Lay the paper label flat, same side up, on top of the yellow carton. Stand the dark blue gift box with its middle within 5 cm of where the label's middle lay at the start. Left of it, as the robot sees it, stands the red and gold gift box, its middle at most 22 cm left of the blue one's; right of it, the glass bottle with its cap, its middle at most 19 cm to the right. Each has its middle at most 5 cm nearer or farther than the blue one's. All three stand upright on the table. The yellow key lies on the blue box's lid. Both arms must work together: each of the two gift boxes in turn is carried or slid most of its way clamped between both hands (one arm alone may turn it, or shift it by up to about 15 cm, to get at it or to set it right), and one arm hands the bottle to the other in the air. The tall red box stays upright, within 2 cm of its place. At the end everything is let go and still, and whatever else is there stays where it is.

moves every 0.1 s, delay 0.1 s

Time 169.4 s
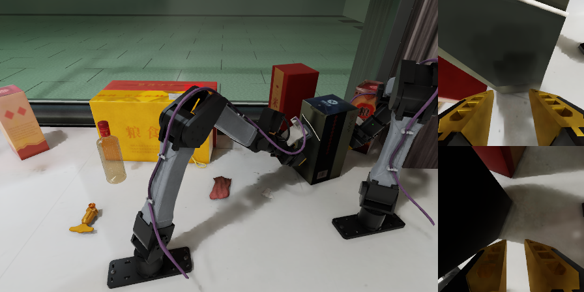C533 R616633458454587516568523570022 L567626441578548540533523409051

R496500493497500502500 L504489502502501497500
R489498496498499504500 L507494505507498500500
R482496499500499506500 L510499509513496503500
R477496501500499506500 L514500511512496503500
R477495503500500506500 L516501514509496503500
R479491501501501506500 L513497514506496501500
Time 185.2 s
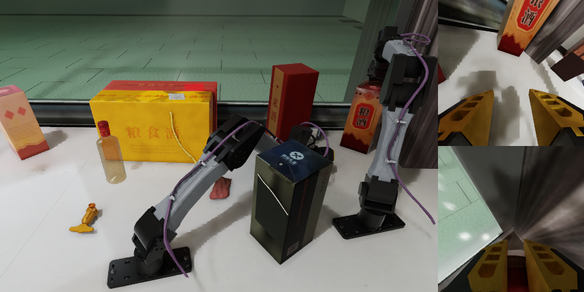C533 R661589511548566558577500437020 L597641457582532548558452434051

R475526481488497506500
R474526481488497506500
R473526481488497506500
R472527480488497506500
R474527481488496507500
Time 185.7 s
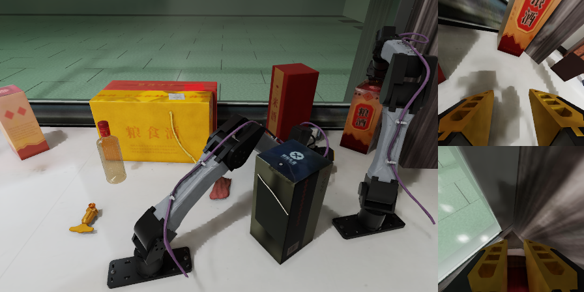C533 R660588509551565557575499434020 L597641457582532548558452434051

R476528483487495507500
R477529486487495507500
R477529486487495507500
R477530486487495507500
R477529486487495507500
R477529486487495507500
R477530486487495507500
R470531486487492508500
R463533486486488509500
R458533485486486509500
R455534485485484509500
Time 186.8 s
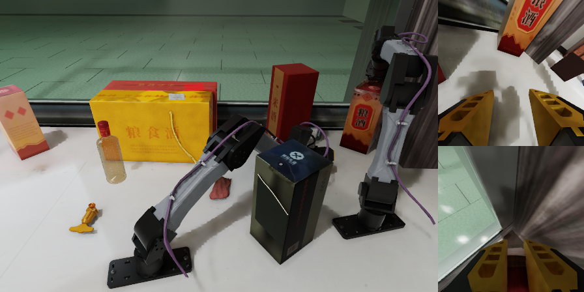C533 R658587508551564558575499434020 L597641457582532548558452434051

R455536485485484509500
R458538486485484510500
R460540486484485510500
R461541486484485510500
R460541485484485510500
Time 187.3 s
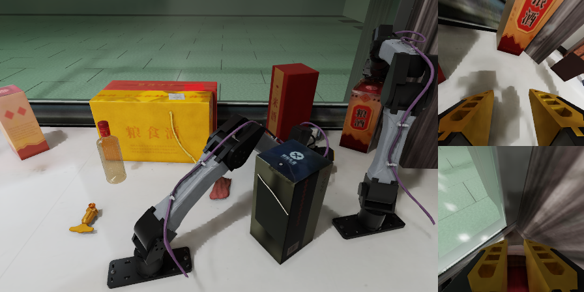C533 R654586507548563561579499439020 L597641457582532548558452434051

R459542484483485510500
R460543485483486510500
R463544486483487510500
R466545486482488511500
R468545486482489511500
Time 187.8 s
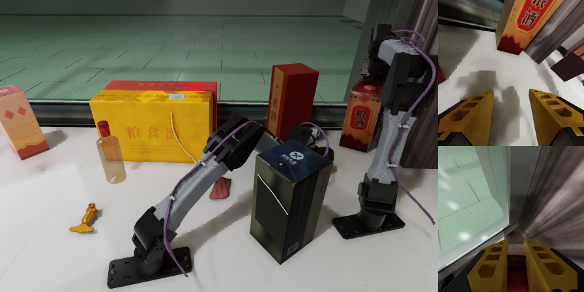C533 R651585507546562564582498443020 L597641457582532548558452434051

R468545486482489511500
R468545485482489511500
R468545485482489511500
R468545485482489511500
R468545485482489511500
R474547490483491510500
R481549495483492510500
R488545499485494509500
R494541502487496508500
R500537502489498507500
R502531501491499506500
R504525503493501505500
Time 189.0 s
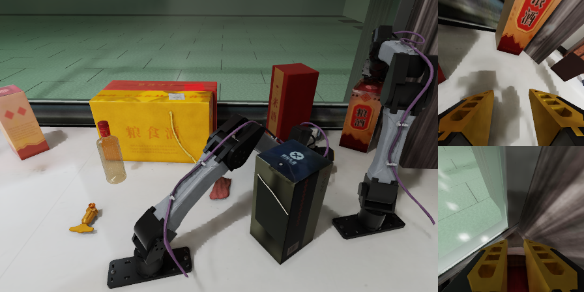C533 R655586509547561563581498441020 L597641457582532548558452434051

R506520505495502504500
R507515506496502502500
R508510506498503501500
R504492501499502500500
R500474498501500500500
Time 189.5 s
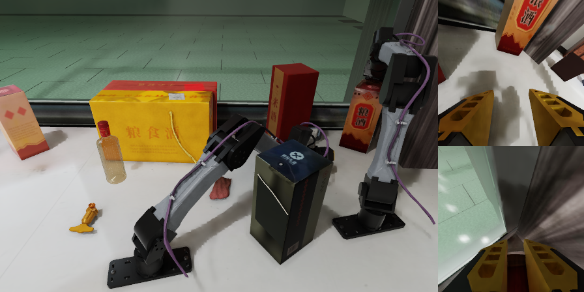C533 R658588513549561562579499439020 L597641457582532548558452434051

R496469490493491495500
R494471483486483491500
R491487478477474487494
R489501475472469486494
R486508475470465485492
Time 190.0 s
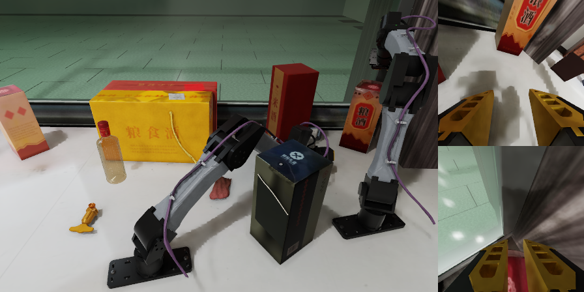C533 R659575510548560564585487449017 L597641457582532548558452434051

R484507475471463485495
R482504475472461485495
R482503475473461486500
R482505474474460486500
R482510474474460487500
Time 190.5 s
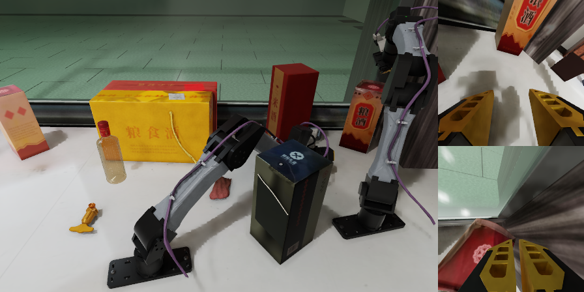C533 R656575502538571560591459492006 L597641457582532548558452434051

R482513473473459487500
R481510473474459488500
R481511473475458488500
R481516471474458489500
R482524474477465492500
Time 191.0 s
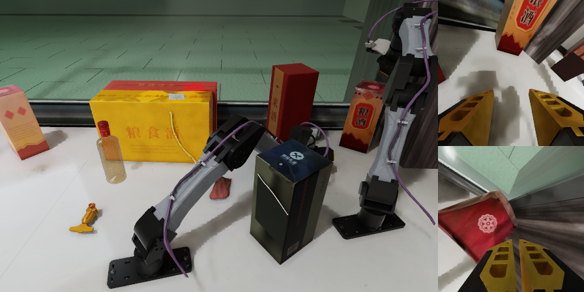C533 R654575495528580553574446541006 L597641457582532548558452434051

R484528479482472495500
R486524485488481499500
R488510488494487501500
R490491492501492501500
R491488493502494501500
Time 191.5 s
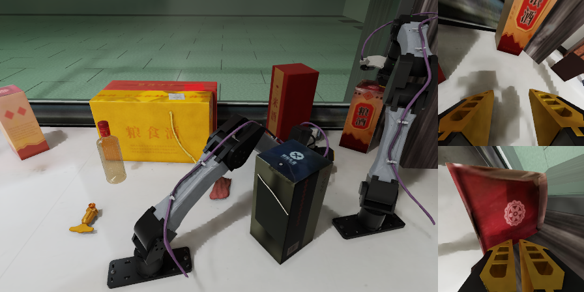C533 R652586490522588542557454568006 L597641457582532548558452434051

R490488493503495501500
R490488493503496502500
R490488493503496502500
R490489493502496502500
R490489493502496502500
R490489493502496502500
R490489493502496502500
R490489493502496502500
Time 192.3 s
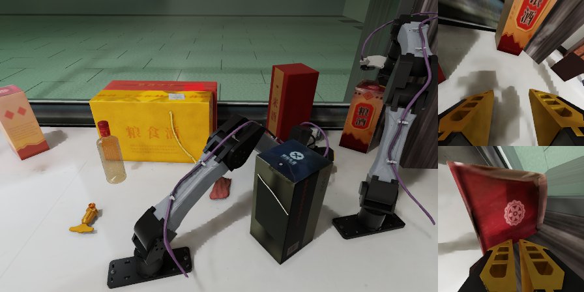C533 R652586490521588542556454568006 L597641457582532548558452434051

R491489492502497502500
R493491493501497501500
R495496494
R497501496
R497502497
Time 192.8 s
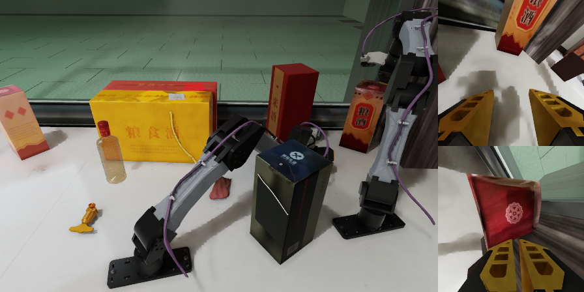C533 R650582489520587546554451569006 L597641457582532548558452434051

R498502497
R498502497
R498502497
R498502497
R498502497
R498502497
R498502497
R498502497
R498508497
R497514497498501502500
R497520497
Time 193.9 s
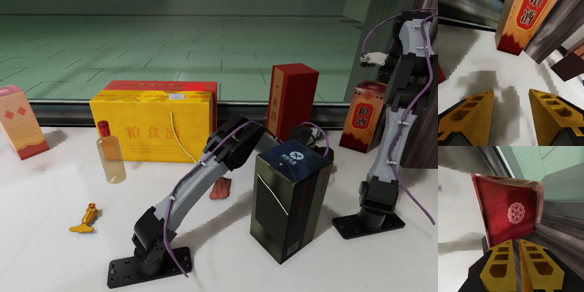C533 R649583488519588544554453570006 L597641457582532548558452434051

R499520502
R500518504500500501500
R500516504499501502500
R496521502495500504500
R492526500493499506500
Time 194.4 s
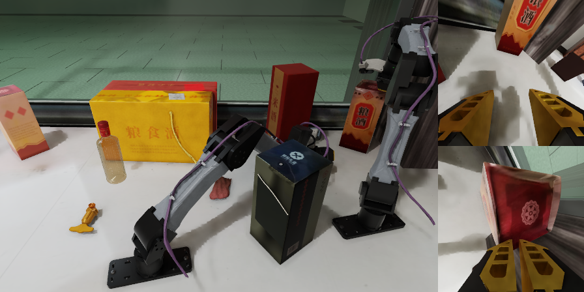C533 R648588486518589542555456571006 L597641457582532548558452434051

R483529503491498508500
R473533506488497511500
R471531507489499512500
R469530509489502513500
R472529504490507514500
R475528499490512515500
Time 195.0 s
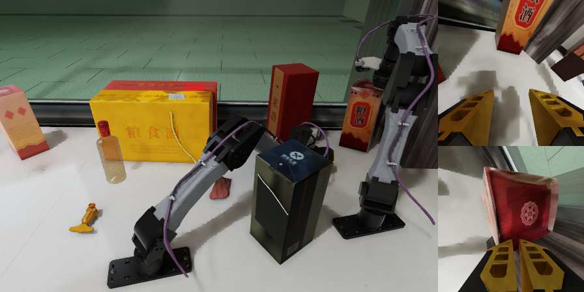C533 R645587489516589543556456570006 L597641457582532548558452434051

R477527491491517517500
R478526485491520518500
R478526482491523519500
R478525481491524519500
R478525482492524519500
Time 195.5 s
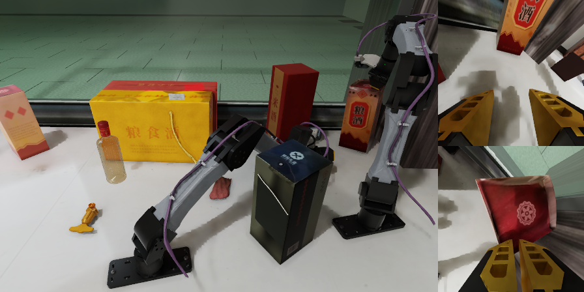C533 R643586488515589543572460557005 L597641457582532548558452434051

R479524484492524519500
R479523485493525519500
R479522487493525518500
R481522489493518515500
R484522492492511511500
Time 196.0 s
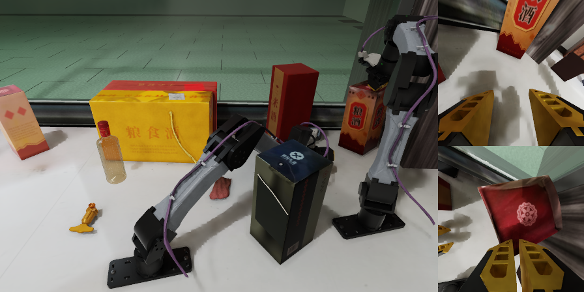C533 R639586483513590541592473530005 L597641457582532548558452434051

R487522494492506509500
R488522495492503507500
R488522496492501506500
R488521496492500506500
R488521496492500506500
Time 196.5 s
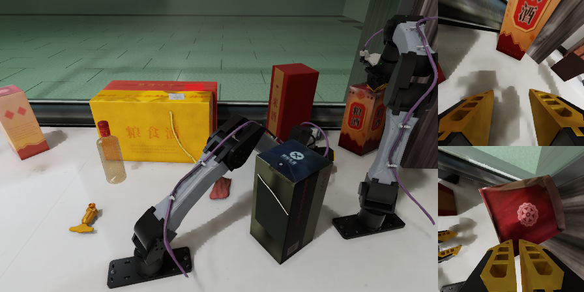C533 R639587482512591541595477523005 L597641457582532548558452434051

R488521496492500506500
R488521496492500506500
R488521496492499506500
R488521496492499506500
R489521497492499505500
R489521497492499505500
R486520495493506508500
R483519494494512511500
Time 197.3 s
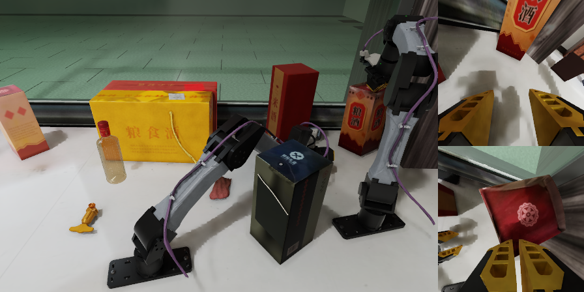C533 R638587482512591541595478522005 L597641457582532548558452434051

R480518494495519514500
R479518494496523516500
R479518495496526517500
R480517495496527517500
R481517497496528517500
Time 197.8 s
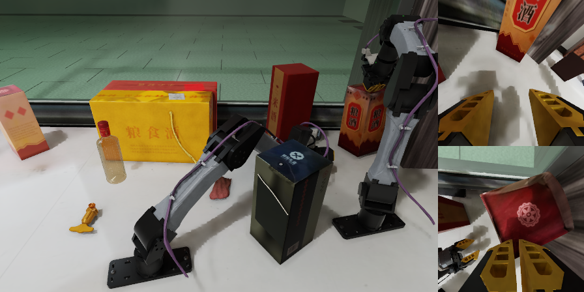C533 R634586481510591541599490499005 L597641457582532548558452434051

R481517497496528516500
R482517498495529516500
R482517498495529516500
R484518500495530516500
R485518501494530515500
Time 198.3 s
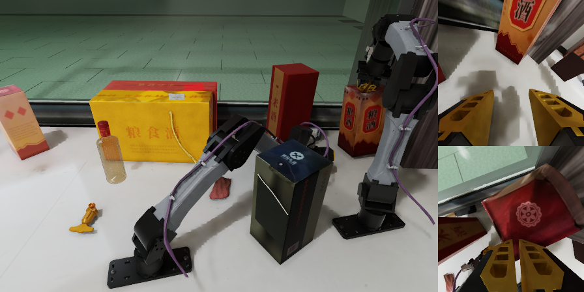C533 R628586481507591541594508467005 L597641457582532548558452434051

R486519503494530515500
R487520505493530515500
R489521508493530514500
R490522511493531513500
R491523512493531512500
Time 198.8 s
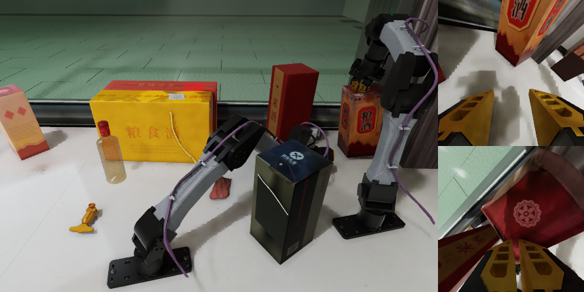C533 R622586481504592539575523438005 L597641457582532548558452434051

R492523512493531512500
R495523513492531511500
R496524513492532511500
R497524513492532510500
R498525512491532509500
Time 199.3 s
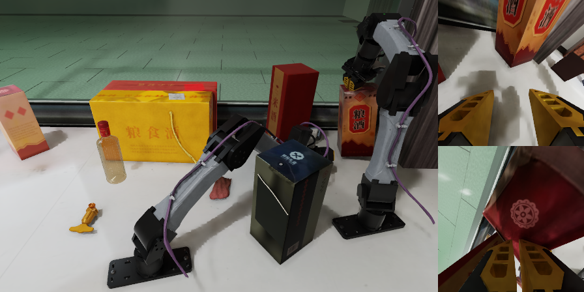C533 R617586485501592539546535418005 L597641457582532548558452434051

R500525513491532509500
R502526513490533508500
R503527512490533508500
R504527511489533507500
R505528509488530506500
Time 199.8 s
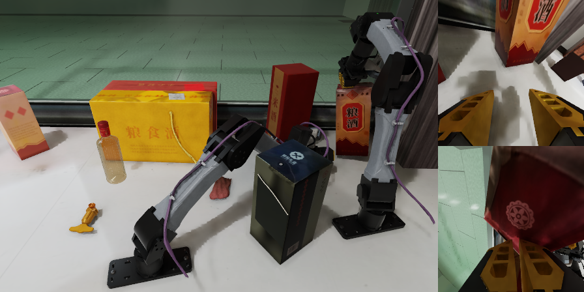C533 R614586490499592540509540409005 L597641457582532548558452434051

R507529507488527504500
R509529502488520501500
R510529498487513499500
R510528497487508497500
R510528498488506496500
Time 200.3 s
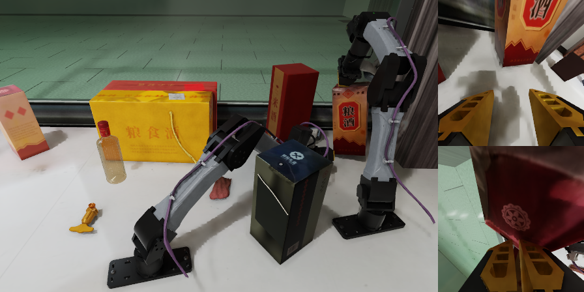C533 R613587493499592539486539409005 L597641457582532548558452434051

R510528498488505495500
R510528498488504495500
R510528498488504495500
R510528498488503495500
R512524497492505496500
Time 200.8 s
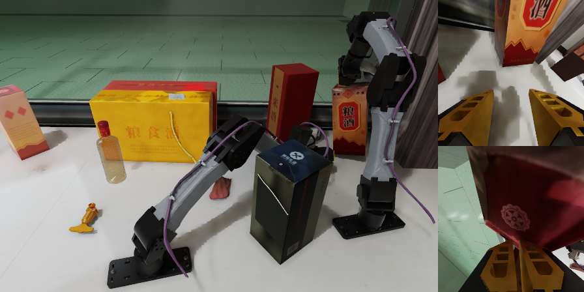C533 R613587493499592539483538409005 L597641457582532548558452434051

R514520497495506496500
R518519493499509498500
R522519492501512499500
R524518490503514500500
R524518491505515501500
R520519492505515502500
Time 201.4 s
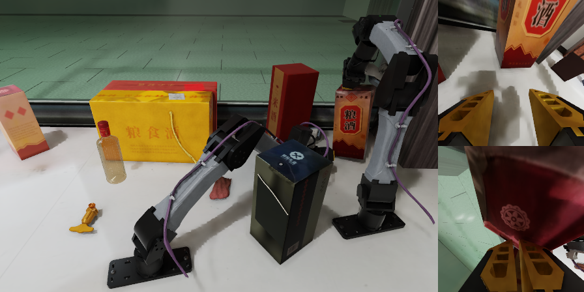C533 R615587487499590544475542413005 L597641457582532548558452434051

R518519494505514502500
R516518499503512501500
R514516502503511501500
R513514503503510500500
R513513501504510500500
